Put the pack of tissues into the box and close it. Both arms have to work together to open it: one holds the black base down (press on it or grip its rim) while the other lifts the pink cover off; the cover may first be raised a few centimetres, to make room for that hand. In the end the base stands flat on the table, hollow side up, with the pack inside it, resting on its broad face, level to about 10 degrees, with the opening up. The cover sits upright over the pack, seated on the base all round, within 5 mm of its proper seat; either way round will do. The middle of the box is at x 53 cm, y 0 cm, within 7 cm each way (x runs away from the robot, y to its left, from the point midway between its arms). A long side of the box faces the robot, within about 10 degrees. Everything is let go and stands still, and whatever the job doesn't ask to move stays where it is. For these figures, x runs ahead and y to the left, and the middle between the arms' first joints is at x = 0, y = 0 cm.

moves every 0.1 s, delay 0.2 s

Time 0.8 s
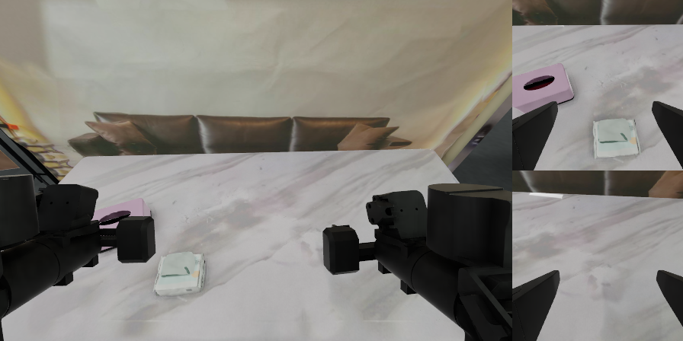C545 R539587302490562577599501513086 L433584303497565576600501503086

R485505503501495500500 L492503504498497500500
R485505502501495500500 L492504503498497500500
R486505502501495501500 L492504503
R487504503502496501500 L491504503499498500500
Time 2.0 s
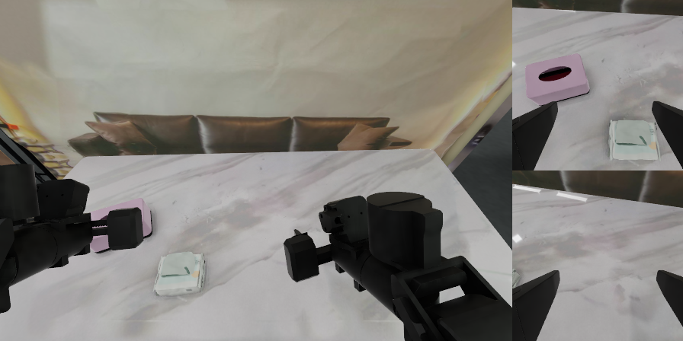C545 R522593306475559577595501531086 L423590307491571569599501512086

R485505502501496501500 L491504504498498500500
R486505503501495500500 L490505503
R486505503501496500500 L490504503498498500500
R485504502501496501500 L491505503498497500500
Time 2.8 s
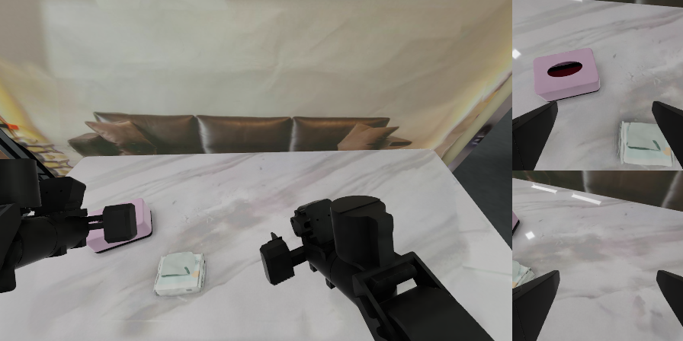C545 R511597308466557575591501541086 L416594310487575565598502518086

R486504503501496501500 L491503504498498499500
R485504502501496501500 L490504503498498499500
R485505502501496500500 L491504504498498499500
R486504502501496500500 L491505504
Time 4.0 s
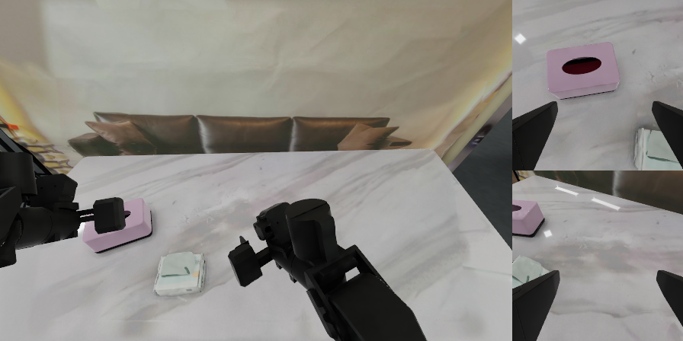C545 R495603311453554570584502554086 L406600315485580558597502524086

R486504502501496501500 L490505504498498500500
R485504503501496500500 L491504504498498500500
R485503502502496500500 L491503504
R486503503501497501500 L491504503498498499500
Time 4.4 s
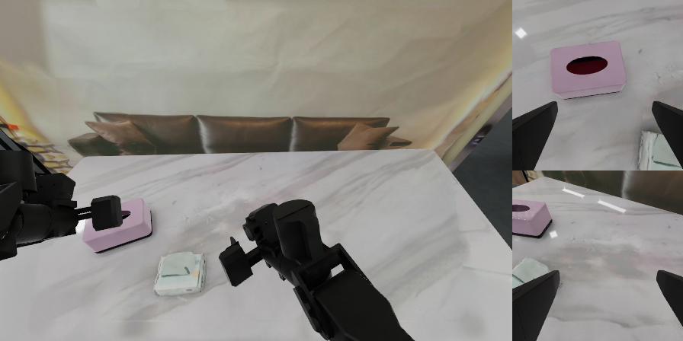C545 R489606312450553568581502558086 L402602316484582555597501526086

R486504503501497501500 L491505503
R485504502501497501500 L491504504498498499500
R485504502501497501500 L490504504
R486504503501497501500 L490504503498498500500
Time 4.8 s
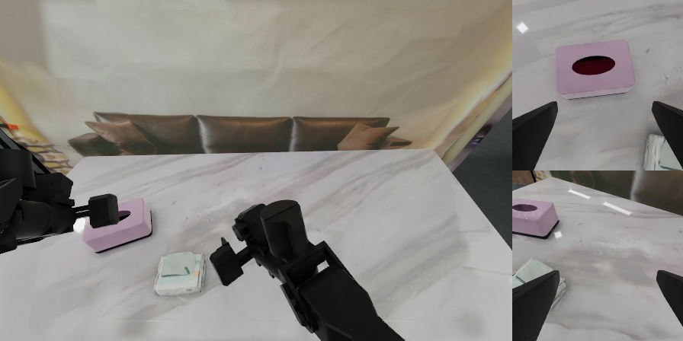C545 R484607313446552567579502562086 L399604318484583553596501528086

R486505503501497501500 L490504503
R485504502501496501500 L490504503498498499500
R486504502501496500500 L492504504
R487503503502497500500 L492505504498499499500
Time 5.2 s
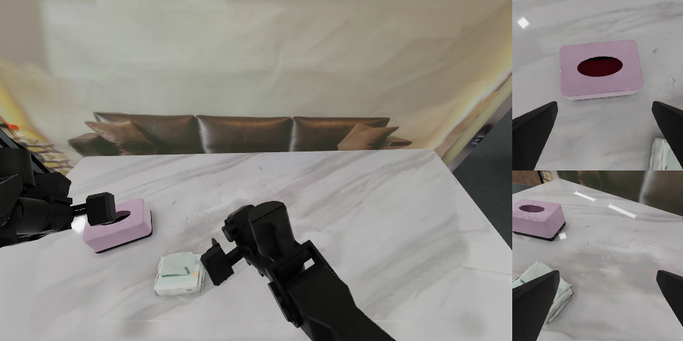C545 R478610314443550565576502565086 L395606319483585550595501530086

R486503503501497501500 L491504504498499500500
R485503502501497501500 L491504504
R485504503501497501500 L491504503498499499500
R485504502501497501500 L491504503
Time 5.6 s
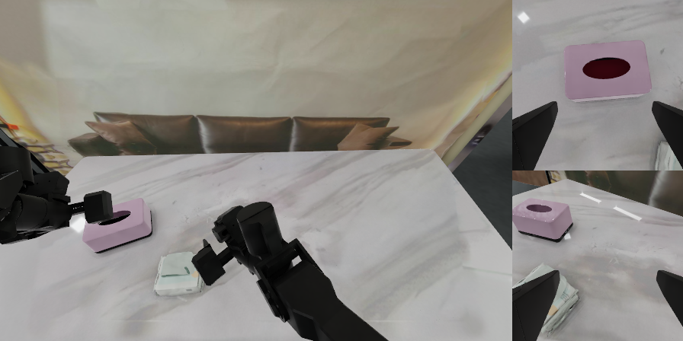C545 R473611315440549563573502568086 L392608320483586548595501531086

R486504502501497501500 L491504504498498499500
R485503502501497501500 L491505504
R486503503501497501500 L491504504499498500500
R486503502501497501500 L492504503499499500500
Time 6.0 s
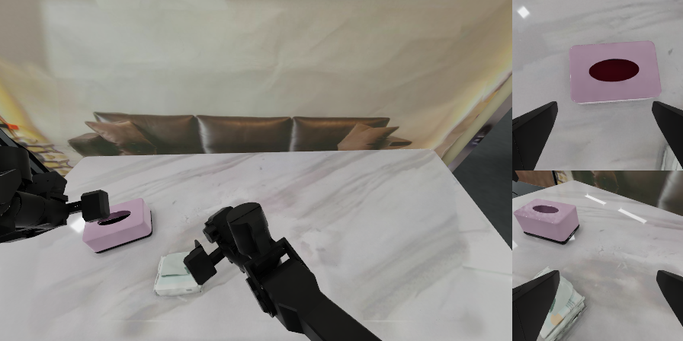C545 R467613316437548561571502571086 L388610322484588545595501533086

R486503503501497501500 L491505503498499499500
R485504503 L491505504
R485504502502497500500 L492506504499499500500
R485503502502497501500 L492505504499499500500
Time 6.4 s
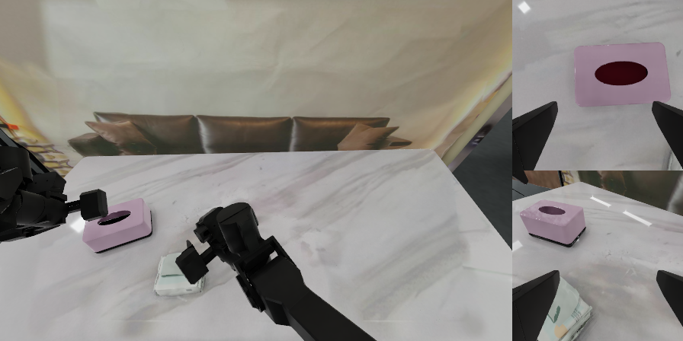C545 R461615317435547559568502573086 L385613323484589543594500534086

R486504503501497501500 L492506504498499500500
R485503503501497501500 L492505504498499499500
R486504502 L492505504
R487503502501498501500 L493505504
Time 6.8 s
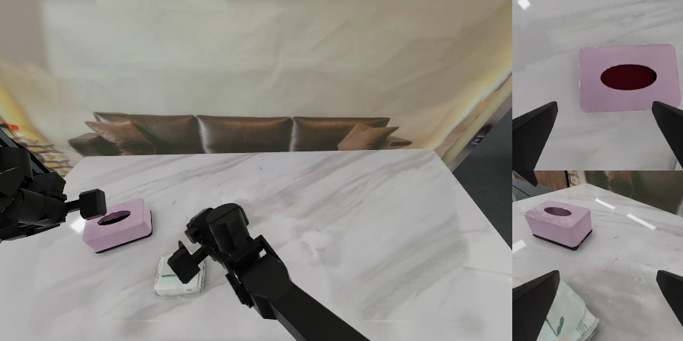C545 R456617318432545558565501576086 L382616325484590541594500535086

R485503502501497501500 L494507504499499500500
R486504503501497501500 L494507504
R486503503501497501500 L494507504
R485503502502497501500 L494506503499499500500
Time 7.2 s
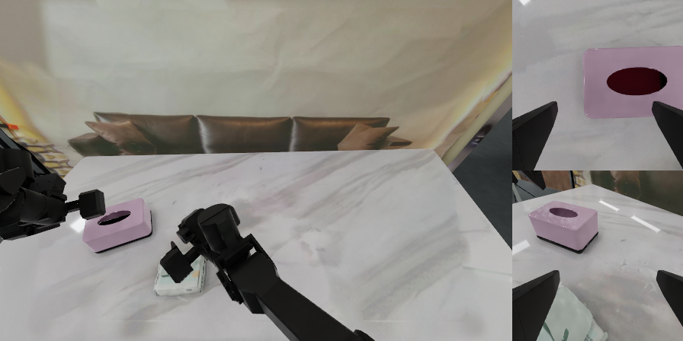C545 R450620319430544556563502578086 L380618327485591539593500536086

R485503502502498501500 L493506503
R485504502501498501500 L493506503499499499500
R486504502501498501500 L494506503
R487503504501498501500 L496505503
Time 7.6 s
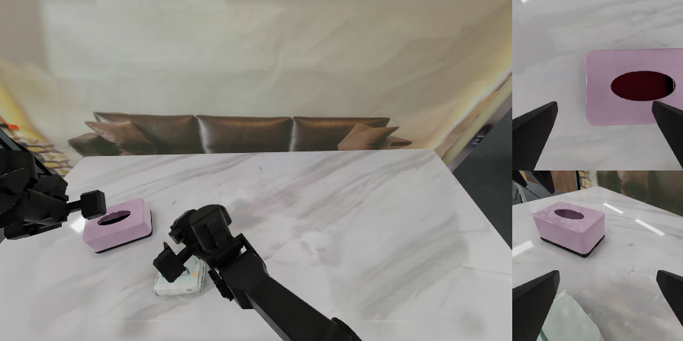C545 R445622320428543554560501580086 L378621328485591538593500537086

R486504503501497501500 L498505502
R486504503 L499503503
R486504503501498501500 L498504502
R486505503501498501500 L498503502
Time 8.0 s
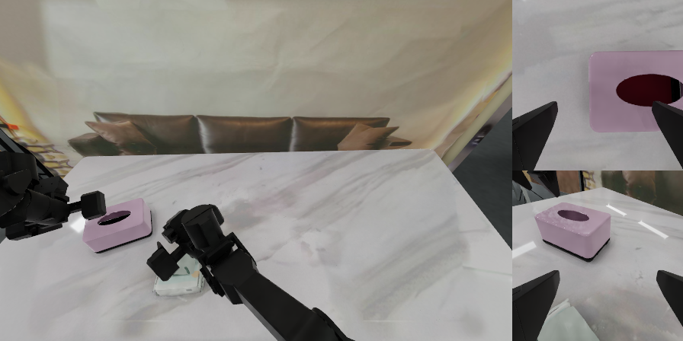C545 R440624321426542552558501581086 L376623329485591538593500537086

R486504503501498501500 L498504501
R486505503501498501500 L498503502499499500500
R488504503501498501500 L498504502
R488506503 L498501501
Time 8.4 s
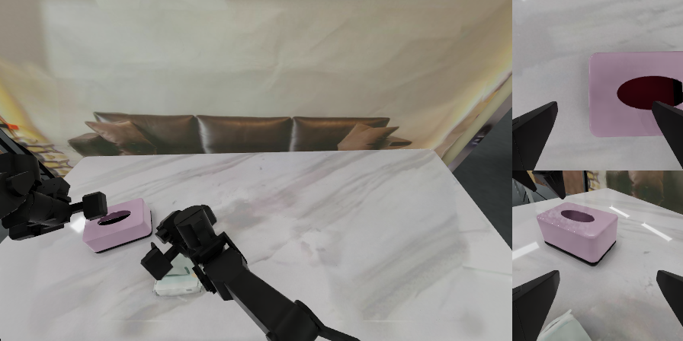C545 R434626322424541551556501583086 L376625330485591538593500537086

R488506503501498501500
R488507504
R488507505501498500500
R489506504
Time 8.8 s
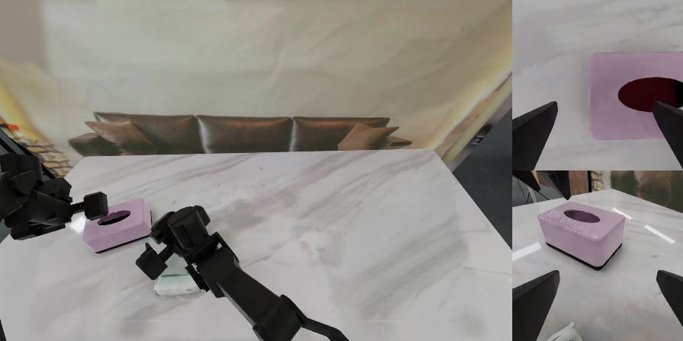C545 R430629324423540550555501584086 L376626330485592537593500537086

R490505503
R491505502500499501500
R492505502
R492504502501498501500
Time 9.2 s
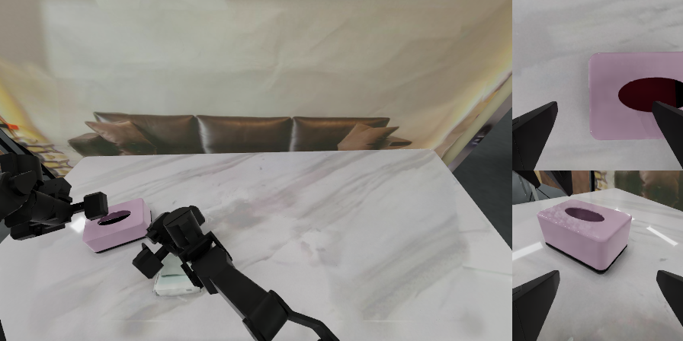C545 R425632325422539549553500585086 L376626330485592537593500537086

R493504502
R494503502
R495502502
R496503502
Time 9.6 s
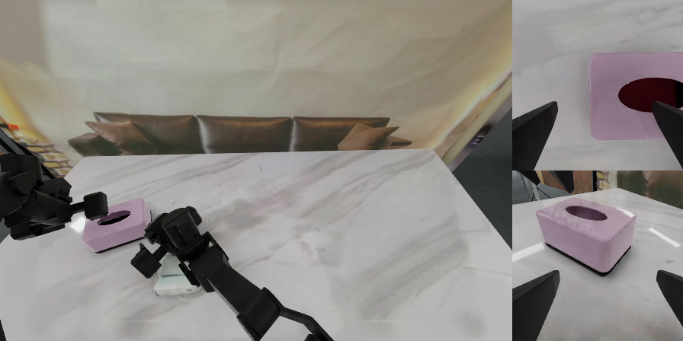C545 R423634326421538548552500585086 L376626330485592537593500537086

R496503502
R496503501
R496501501
R497502502
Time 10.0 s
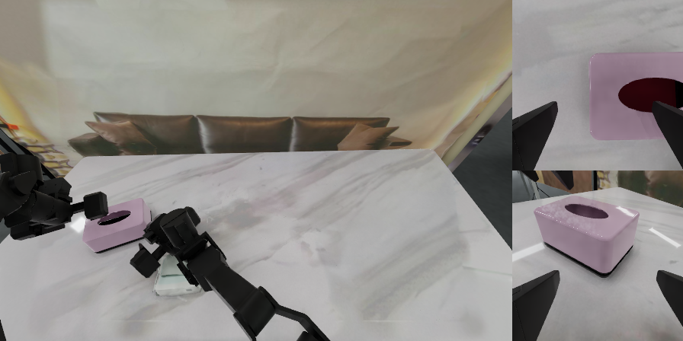C545 R422635327421538548552500586086 L376626330485592537593500537086

R497502502
R497502502
R497503501
R497502501
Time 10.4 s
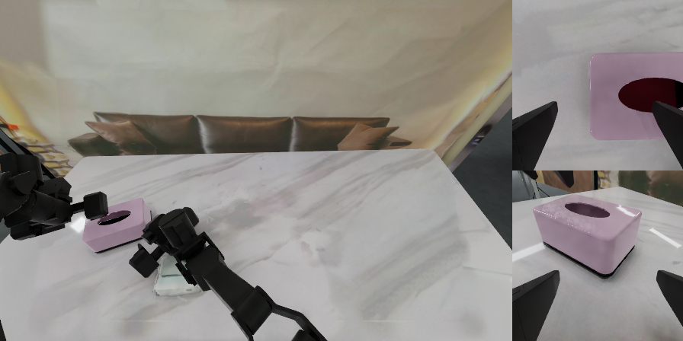C545 R420637327421538548552500586086 L376626330485592537593500537086

R497502502
R496502502
R497501501
hold
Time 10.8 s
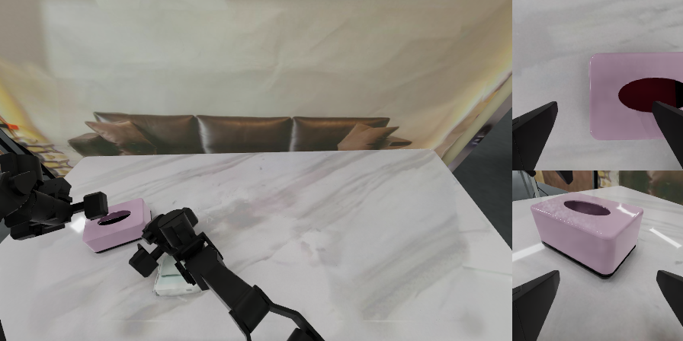C545 R419638328421538548552500586086 L376626330485592537593500537086

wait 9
R501502500
hold
hold
hold
hold
R500501501500499500460 L500503500
R500501500500499500460 L500503501
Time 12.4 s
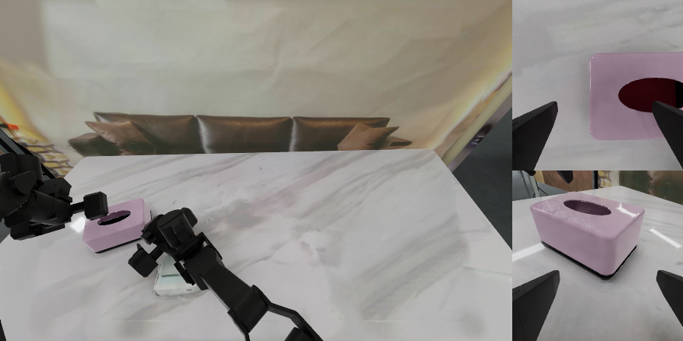C545 R419638328421538548551500586086 L376626330485592537593500537086

R500499500500500500460 L500504502
R500500500500500500460 L500504502
R499499500500500500472 L499505501
R500500500500500500484 L499505501
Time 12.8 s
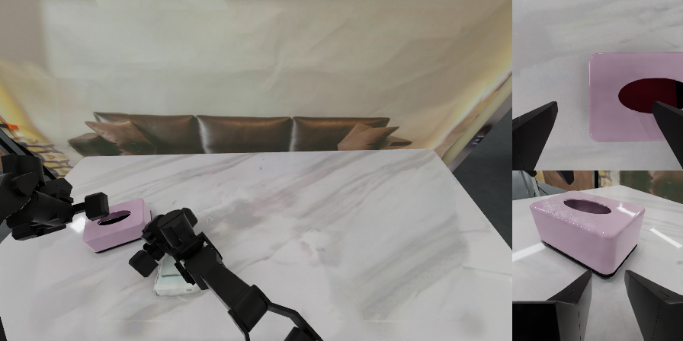C545 R419638328421538547551500586016 L376627330485592537593500537086

L500505502
L500505502
L500505502
L500503501
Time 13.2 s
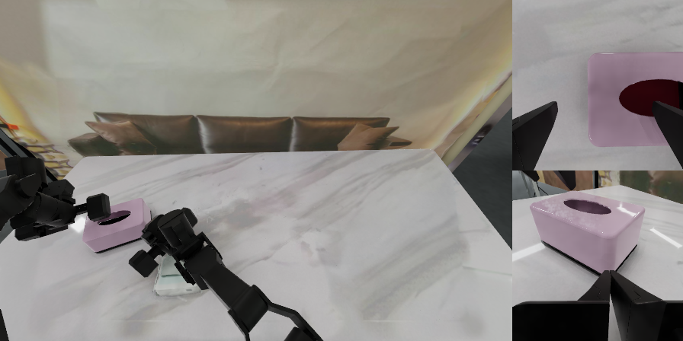C545 R419638328421538547551500586000 L376629331485592537593500537086

L500504501
L499504501
L499505502
L500505502
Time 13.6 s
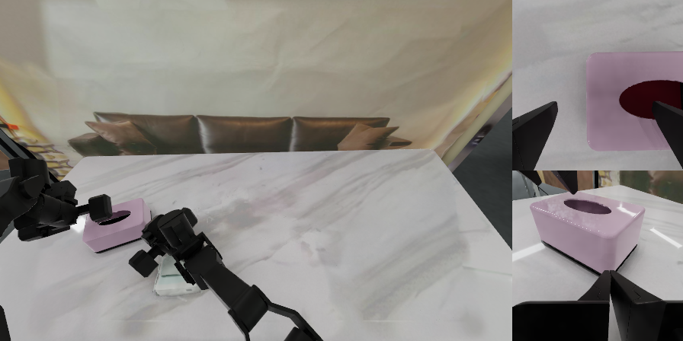C545 R419638328421538547551500586000 L376630331485592537593500537086

L500505502
L499503501
L499504501
L499505501
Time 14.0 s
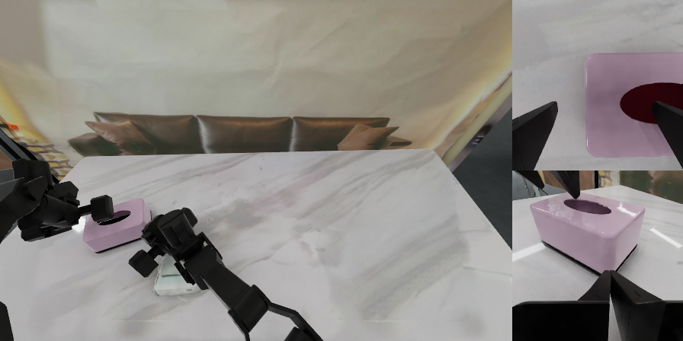C545 R419638328421538547551500586000 L376632332485592537593500537086

L500505502
L499505502
L499505502
L499503501
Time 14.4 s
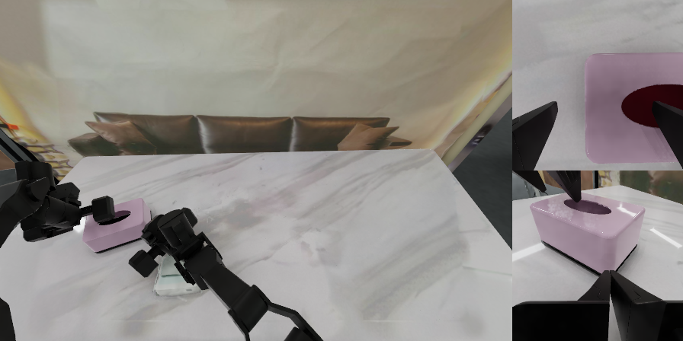C545 R419638328421538547551500586000 L375633333485592537593500537086

L500503501
L499504501
L499505501
L499504502
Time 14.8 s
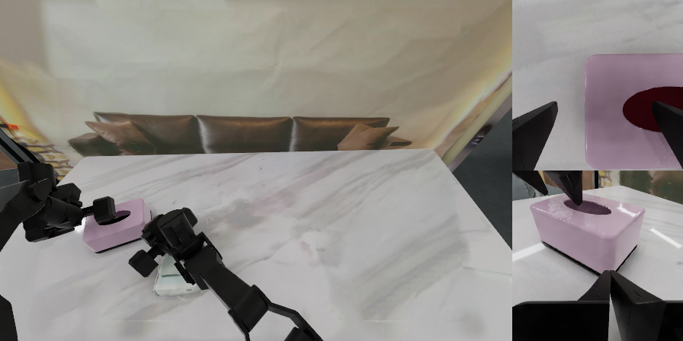C545 R419638328421538547551500586000 L375635333485592537593500537086

L499505502
L499503501
hold
hold
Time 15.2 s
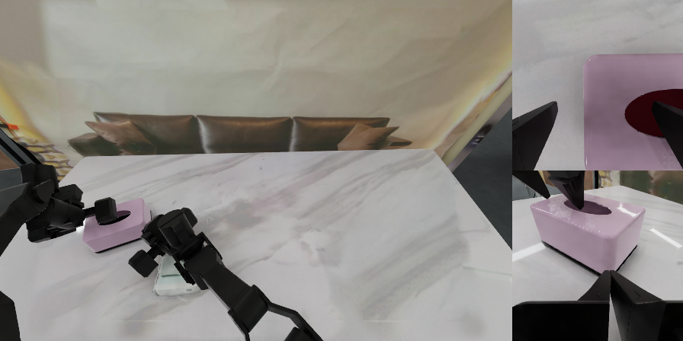C545 R419638328421538547551500586000 L375636334485592537593500537086

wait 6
L500500500500500500494
L500500500500500500494
L501500501501500500488
L500500500500500500488
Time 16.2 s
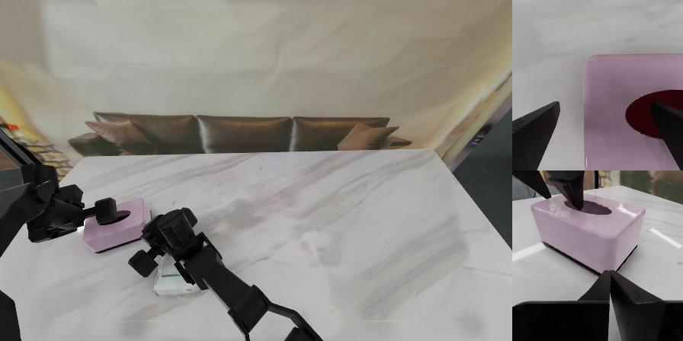C545 R419638328421538547551500586000 L375636334485592537593500537077

L500501500500500500488
L500499500500500500488
L501500500500500500488
L500499500500500500488
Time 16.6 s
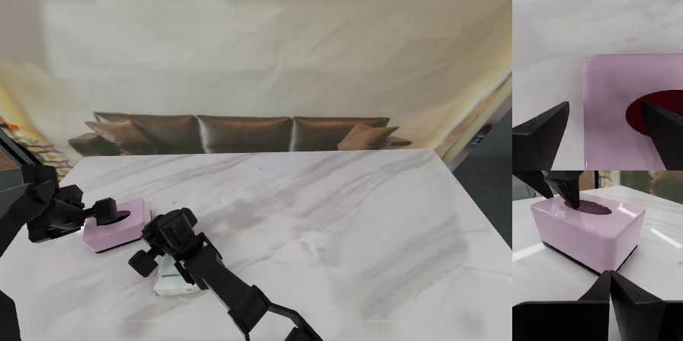C545 R419638328421538547551500586000 L375637334485592537593500537051

L499500500500500500488
L500499501500500500488
L500499500500500500488
L500500500500500500494
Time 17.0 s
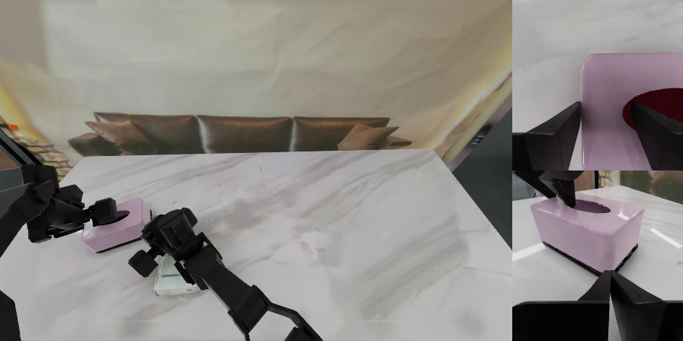C545 R419638328421538547551500586000 L375636334485592537593500537042

L500500500500500500488
L500500500500500500494
L500501500500500500494
L500499500500500500494
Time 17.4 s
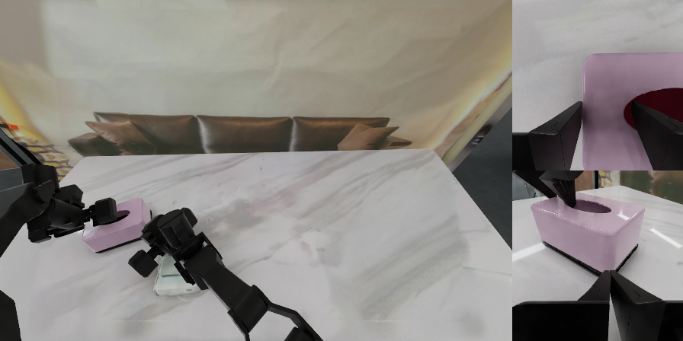C545 R419638328421538547551500586000 L375636334485592537593500537040

L500501500500500500504
L500491500
L500483500
L496481503
L492481506
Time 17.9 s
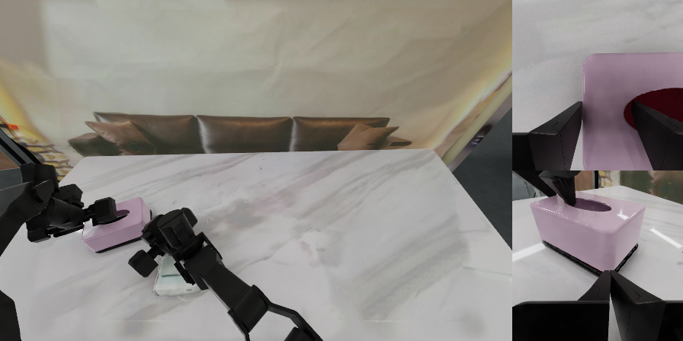C545 R419638328421538547551500586000 L375634334485592537593500537040

L494489504
L498496502
hold
hold
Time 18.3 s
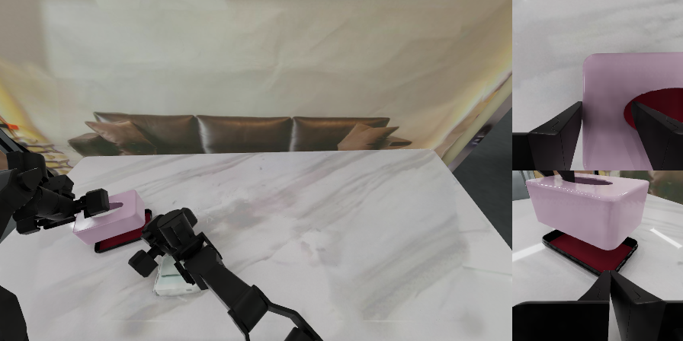C545 R419638328421538547551500586000 L372629335484592537593500538040

hold
hold
R499501501
R498502502
R497503502
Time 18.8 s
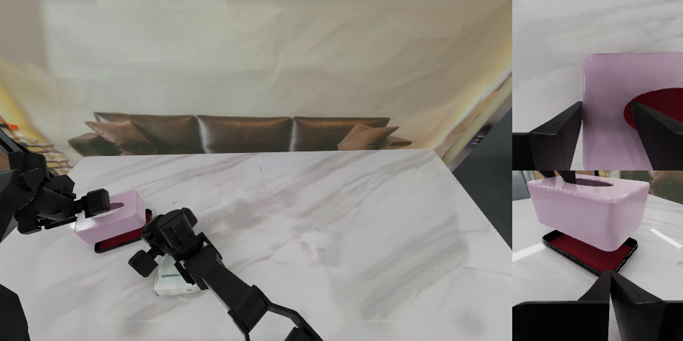C545 R419638328421538547551500586000 L373629335485592537593500538040

R497504502
R496504502
R497503502
R497503502
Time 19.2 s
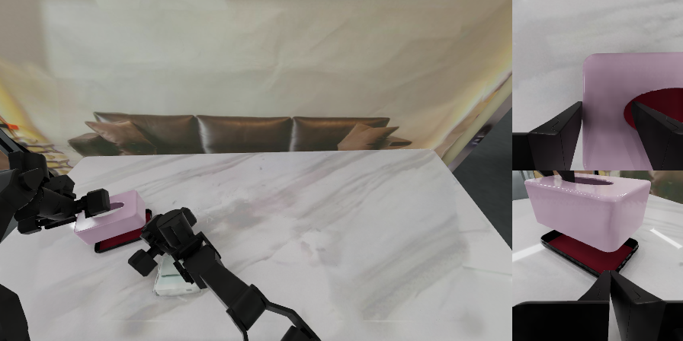C545 R418639329420538547551500586000 L373629335485592537593500538040

R496504502
R497503502500501500500
R497503502
R496503501
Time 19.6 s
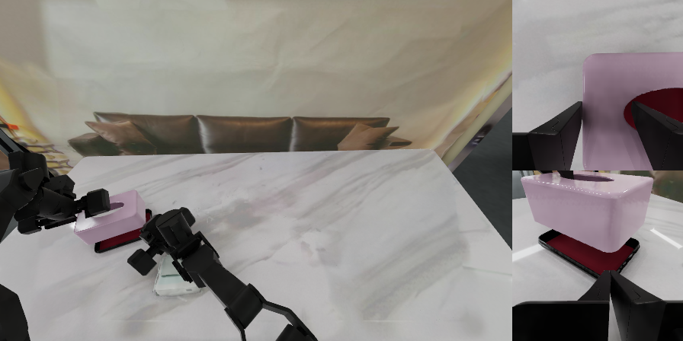C545 R417640329421538547551500586000 L373629335485592537593500538040

R497501501
R498502502
R497503502
R497503502
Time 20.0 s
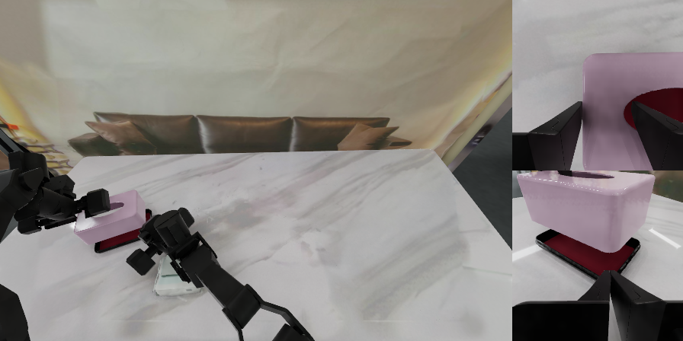C545 R416641330421538548552500585000 L373629335485592537593500538040

R497503501
R497504502
R497504502
R497503503500501500500
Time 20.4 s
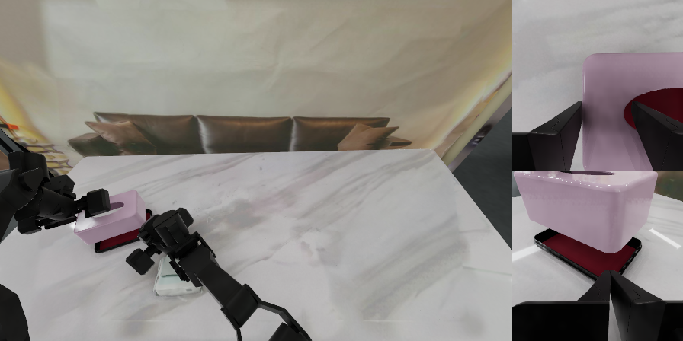C545 R414642331421538548552500586000 L373629335485592537593500538040

R496503502
R496502502
R497503501
R496503501
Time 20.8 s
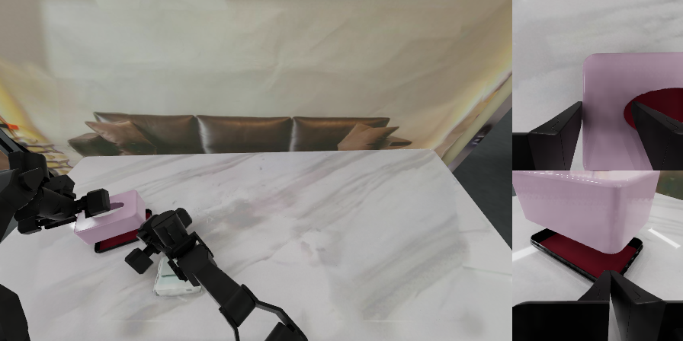C545 R413644332421538549552500585000 L373629335485592537593500538040

R496504501
R497504502
R497503502500501500500
R497503502
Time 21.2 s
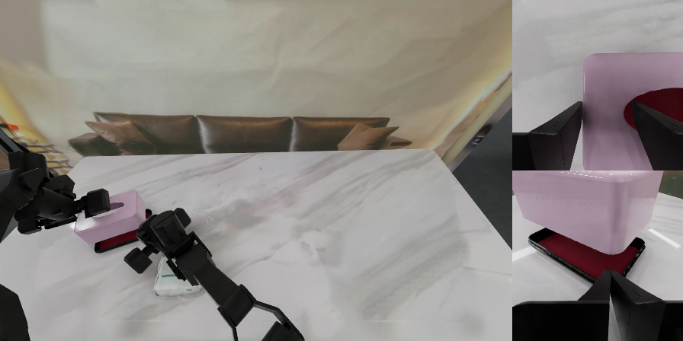C545 R412645332421538548552500585000 L373629335485592537593500538040

R497503502
R496503502
R498502502
R498503502
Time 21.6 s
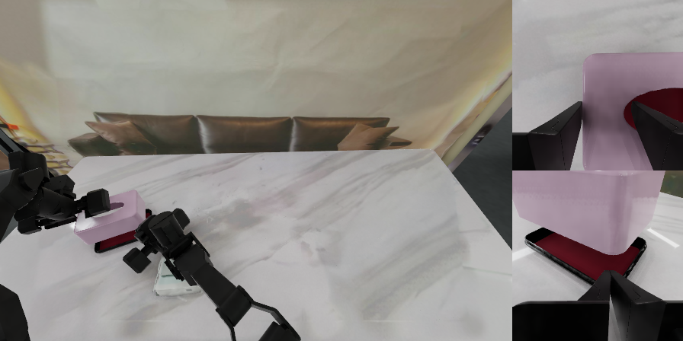C545 R411646333422538549553499585000 L373629335485592537593500538040

R498504501
R497503502
R498504502
R498504502
